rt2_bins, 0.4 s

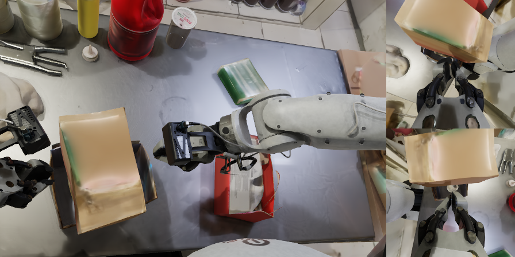R 307 76 217, -9 75 -66, 99 12 1, 0. L 258 283 227, 15 -67 -73, -82 -50 29, 0. Camera 139 210 857, 32 -30 -90, -7 -95 29

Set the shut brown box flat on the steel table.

0 127 139 113 128 125 129 255 130 120 113 128 126 130 255
